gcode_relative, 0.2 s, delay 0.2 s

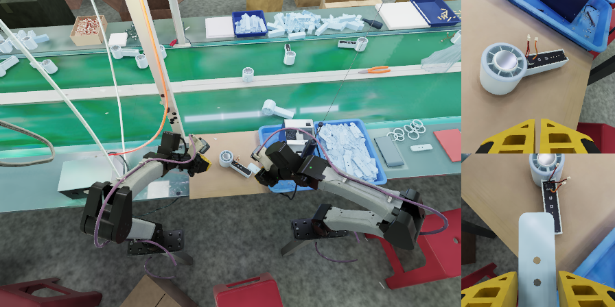R 185 -97 159, 39 45 -80, 72 -70 -5, 25. L 257 93 120, 14 -80 -58, -85 -40 35, 0. Camera -171 28 962, 48 -3 -88, -8 -100 -2

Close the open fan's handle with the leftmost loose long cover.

T1 G91 G1 X12.2 Y7.1 Z-18.3 A0.4 B-1.2 C1.5 S14.7
